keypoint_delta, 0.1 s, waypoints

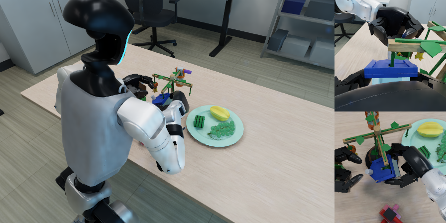R -20 565 662, -80 34 50, 50 -9 86, 52, tips -36 52 135, -39 113 127, -59 42 53. L -76 534 701, 82 -5 -57, 57 0 82, 29, tips 25 65 119, 26 102 121, 54 44 49. Camera 694, 0 68 73, 100 0 0

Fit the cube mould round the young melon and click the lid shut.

R504512499516467544470476464 L500500499504501505498500496t500501500i500499500
